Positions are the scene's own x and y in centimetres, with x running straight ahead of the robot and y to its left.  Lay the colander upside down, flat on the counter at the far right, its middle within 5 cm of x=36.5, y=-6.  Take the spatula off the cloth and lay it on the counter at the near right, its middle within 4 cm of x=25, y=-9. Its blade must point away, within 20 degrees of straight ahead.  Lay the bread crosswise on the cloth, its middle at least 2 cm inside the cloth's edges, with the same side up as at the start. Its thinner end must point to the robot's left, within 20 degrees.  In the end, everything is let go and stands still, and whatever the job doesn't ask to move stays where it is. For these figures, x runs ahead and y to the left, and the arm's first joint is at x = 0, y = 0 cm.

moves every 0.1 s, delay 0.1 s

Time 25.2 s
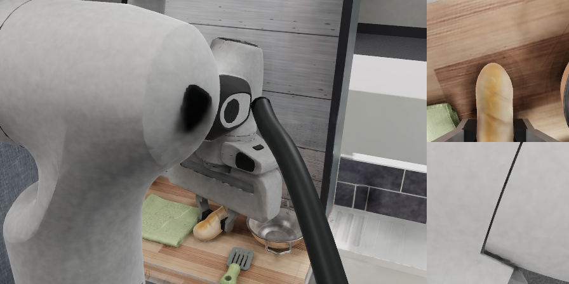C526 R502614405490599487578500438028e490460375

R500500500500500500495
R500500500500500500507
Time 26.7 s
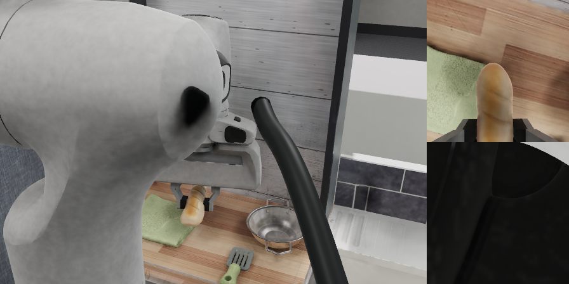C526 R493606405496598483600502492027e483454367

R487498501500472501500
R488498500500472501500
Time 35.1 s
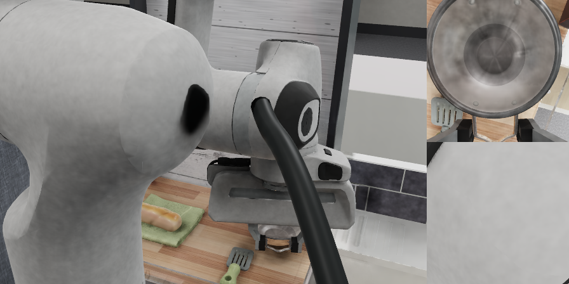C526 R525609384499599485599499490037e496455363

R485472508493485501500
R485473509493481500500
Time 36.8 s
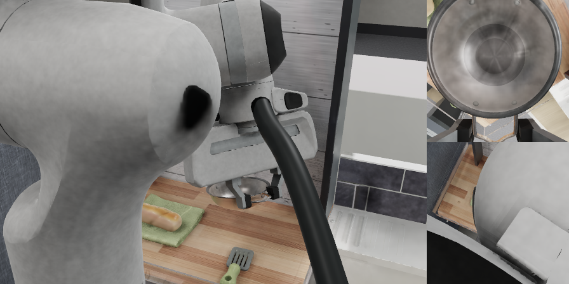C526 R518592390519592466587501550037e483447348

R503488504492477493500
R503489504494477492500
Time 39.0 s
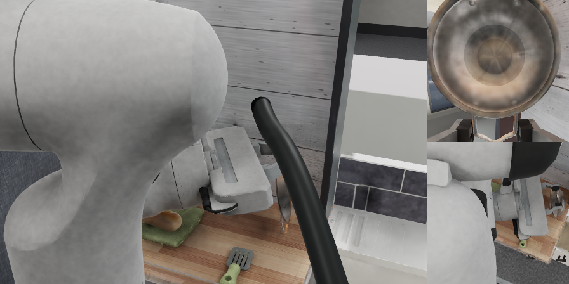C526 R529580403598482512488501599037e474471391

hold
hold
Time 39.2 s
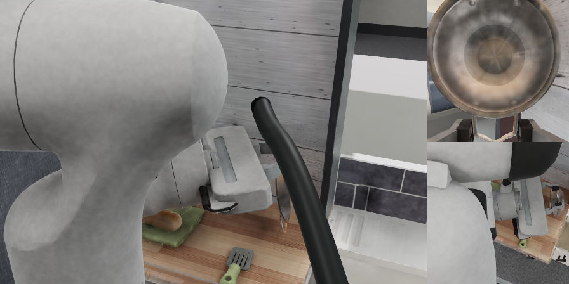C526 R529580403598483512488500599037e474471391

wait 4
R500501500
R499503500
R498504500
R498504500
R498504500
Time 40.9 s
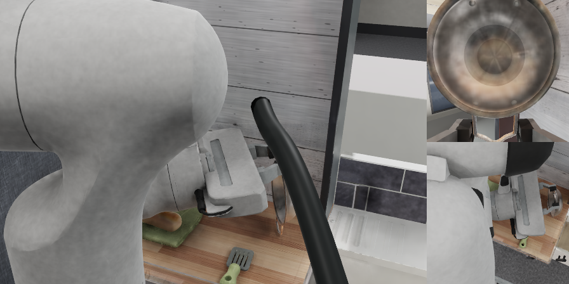C526 R528581403598482512488500599037e473472392

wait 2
R497501500
R493502499
R488503498
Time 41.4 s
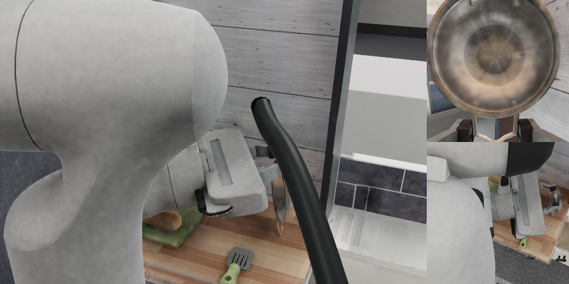C526 R527581403598483512487500599037e473472392

R486504498
R485505498500500502500
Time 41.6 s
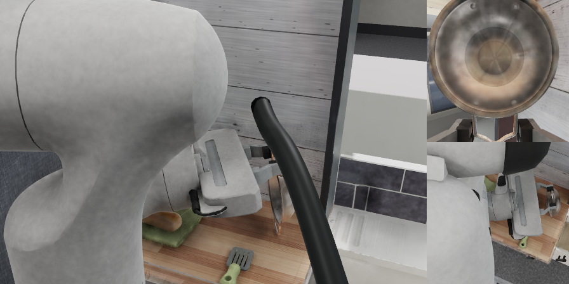C526 R525581403598482513487500599037e472472392

R486506498500500505500
R487508498499500512500
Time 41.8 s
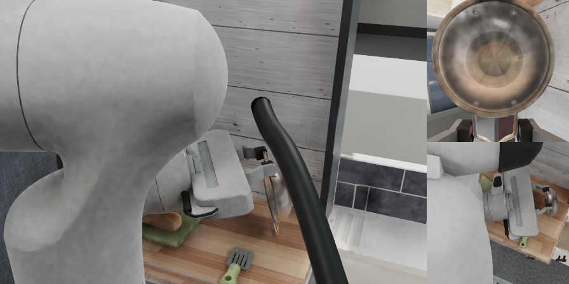C526 R522582403598483513487500599037e471471392

R488509498498500517500
R489509497497501520500
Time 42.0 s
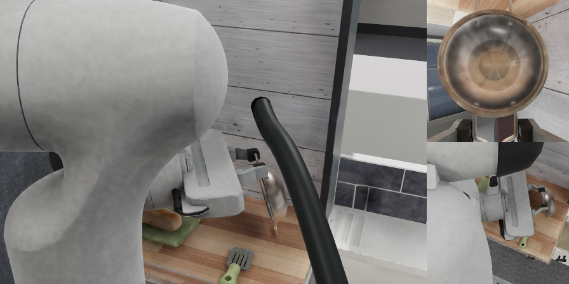C526 R519583402599492513487500599037e471468389

R491509497497501519500
R495507498498500512500
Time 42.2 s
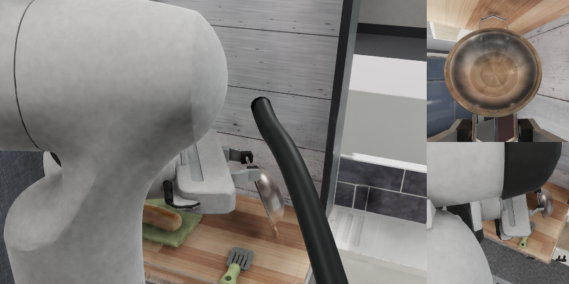C526 R517584402599506513487500599037e471463382

R496506499499500510500
R495507499499500512500
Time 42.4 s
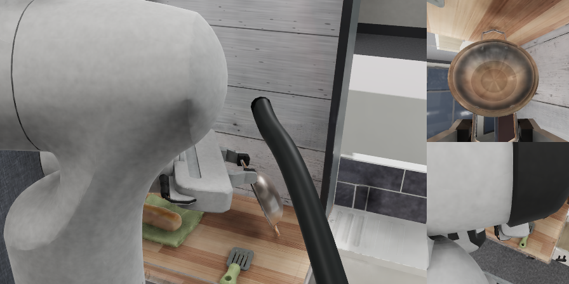C526 R516585402598515512487500599037e472459378

R494505499498500513500
R496502498499500510500
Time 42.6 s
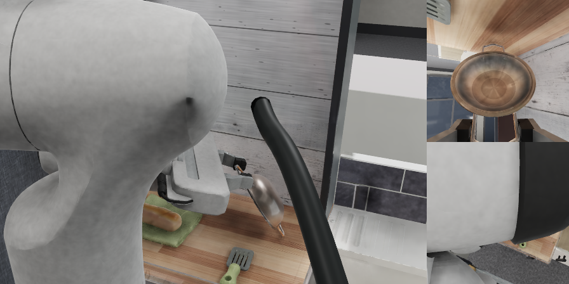C526 R515587402596524512487500599037e473457375

R495506499499500509500
R494507500499500510500
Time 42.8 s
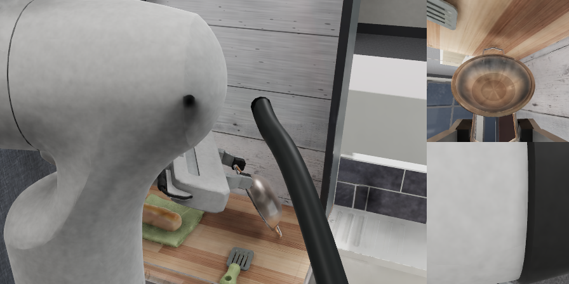C526 R514588401595530512487500599037e474455371

R497503500499500506500
R499501499
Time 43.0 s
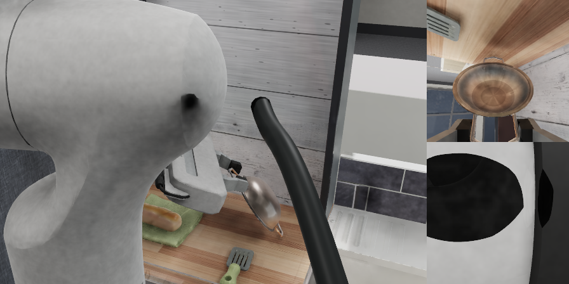C526 R513589401592536512487500599037e474454369

hold
hold
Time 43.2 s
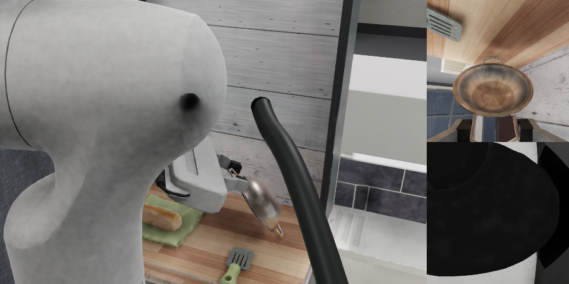C526 R513589401592537512487501599037e474453368

hold
hold
R500503501
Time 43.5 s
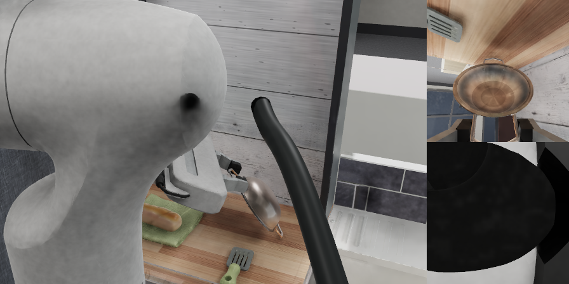C526 R513589401592537512487501599037e474454368

R500506501
R500512502
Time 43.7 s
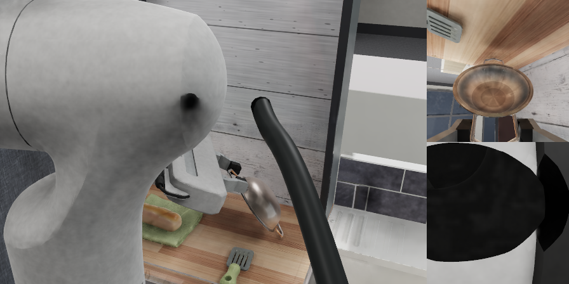C526 R513589401592537512487501599037e474454369

R500517503501499501500
R501520504
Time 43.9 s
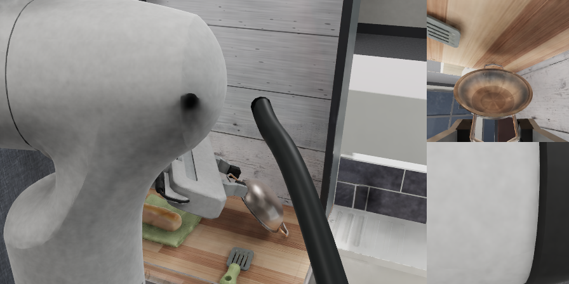C526 R512592401592537512487500599037e475456372

R502520503500500502500
R501519503500500503500
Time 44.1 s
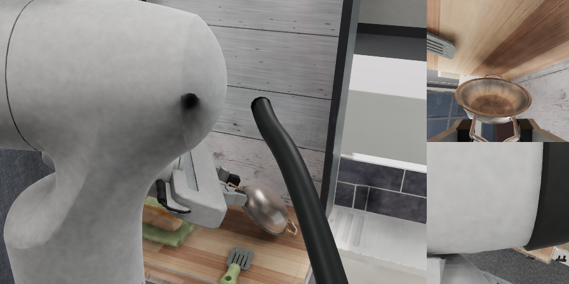C526 R513596402592538513486500599037e476459377

R500519504500499505500
R500517503499500508495
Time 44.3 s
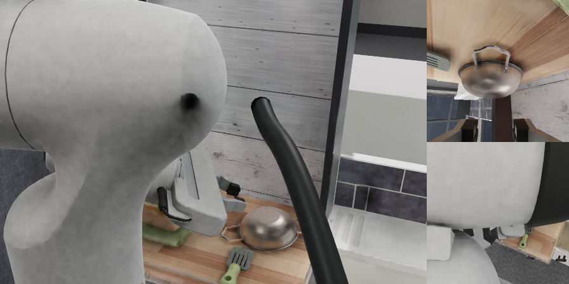C526 R512600403591540513486500599031e477461380

R501516503498500511495
R500500500500500500495
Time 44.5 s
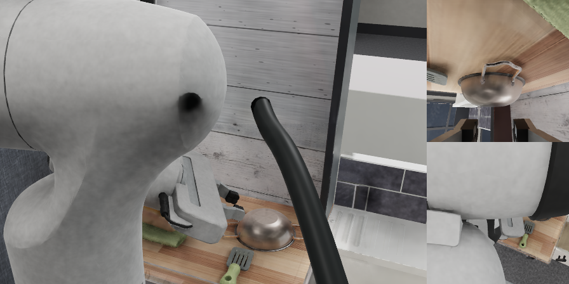C526 R512604403588546513486500599026e478462382

R500500500500500500495
R494502500500500501495
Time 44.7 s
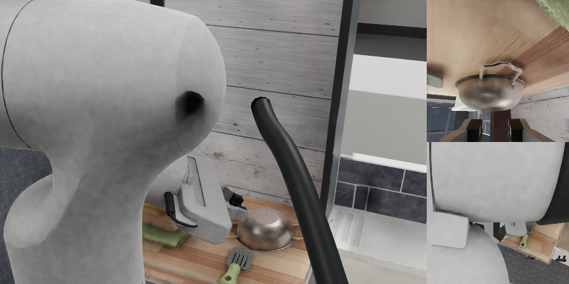C526 R513604403588546513486500599023e479462382

R499504500499501503495
R504500500500500500495
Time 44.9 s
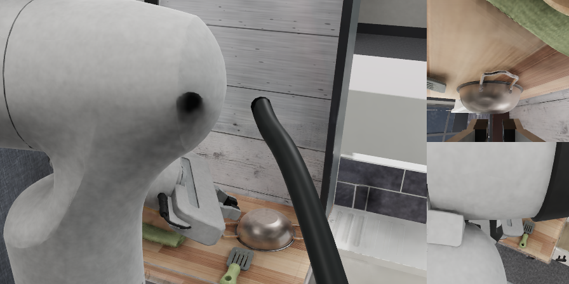C526 R512605403587548513486500599014e479462382

R500500500500499501495
R500500500500500500495
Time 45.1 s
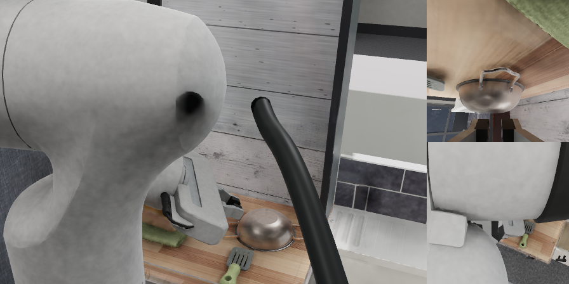C526 R512605403587548513486500599007e479463382

R500500500500501500496
R500500500500500500495
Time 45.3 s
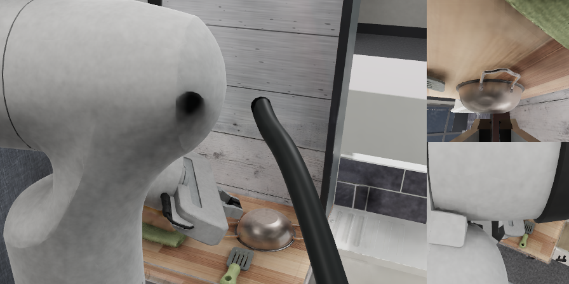C526 R512605403587548513486500599003e479463382

hold
hold
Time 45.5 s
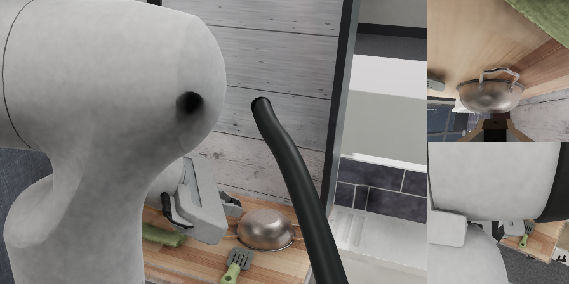C526 R512605403587548513486500599000e479463382

hold
hold
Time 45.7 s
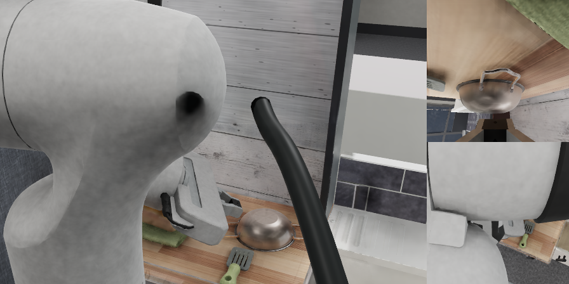C526 R512605403587548513486500599000e479462382

R499493500500501503540
R498485500499503506540
R496470499498505513540
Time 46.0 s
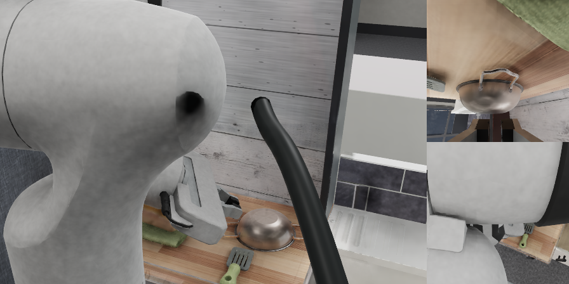C526 R511604403586550512487499599021e479461379

R493461499497507518540
R492458499498508522532
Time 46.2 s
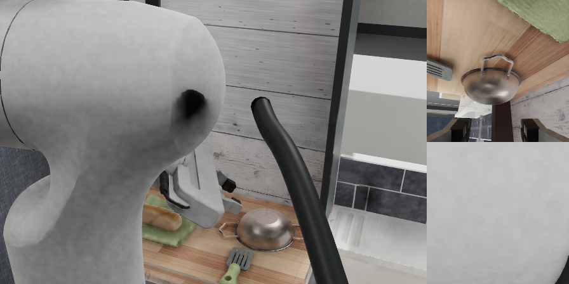C526 R510597404580560507491499600053e478454368

R491461499498508522517
R490465498499508523500
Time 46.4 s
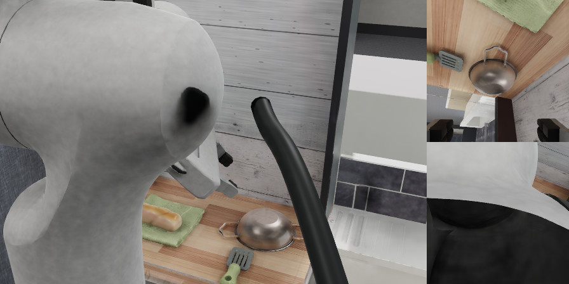C526 R508589404570572502497499600076e476448352

R490465498500509523500
R490465499501508522500
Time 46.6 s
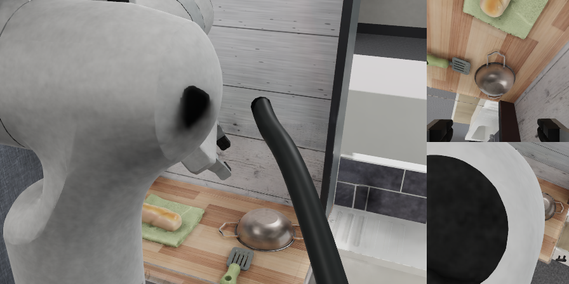C526 R506581404557582498504499600076e473445338

R489468498501507521500
R491478499500505516500
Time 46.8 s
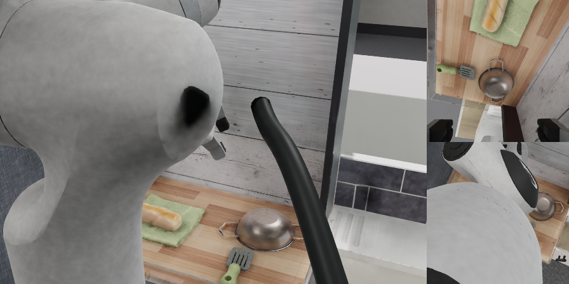C526 R505574404543590497510499599076e470445326

R495485498500503511500
R498495499500501504500
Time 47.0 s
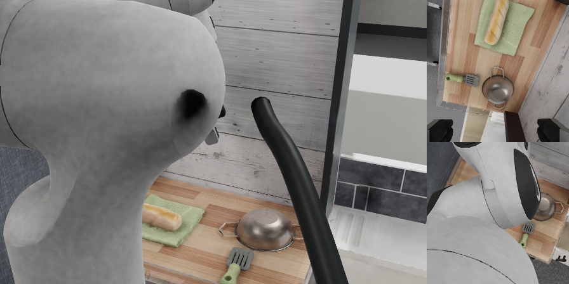C526 R503570404533594496514500599076e470446318

R499498499
hold
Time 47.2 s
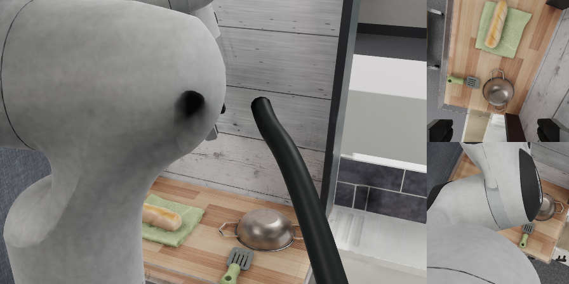C526 R503569404531595496514500599076e471446316

hold
hold
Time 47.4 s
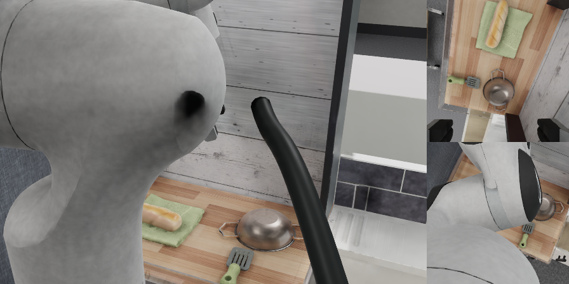C526 R503569404531595496514500599076e471446316

hold
hold
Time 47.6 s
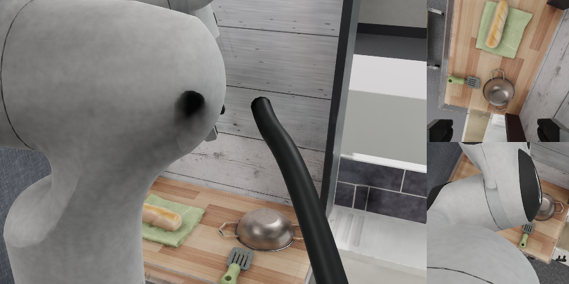C526 R503569404531595496514500599076e471446316

hold
hold
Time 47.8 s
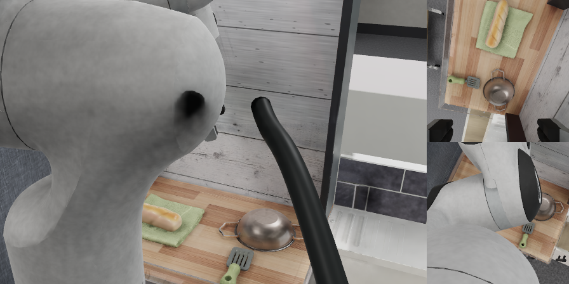C526 R503569404531595496514500599076e471446316

hold
hold
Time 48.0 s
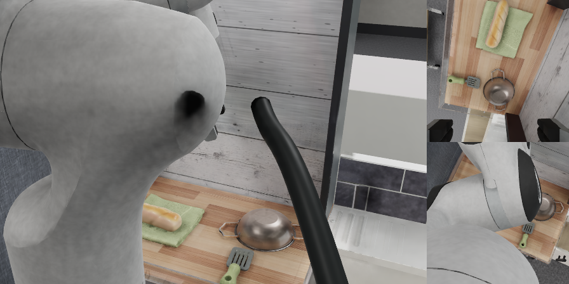C526 R503569404531595496514500599076e471446316

hold
hold
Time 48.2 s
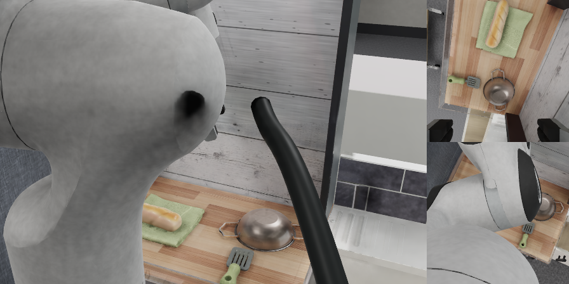C526 R503569404531595496514500599076e471446316

hold
hold
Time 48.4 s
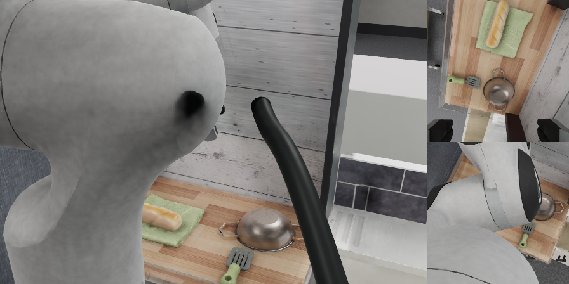C526 R503569404531595496514500599076e471446316

done
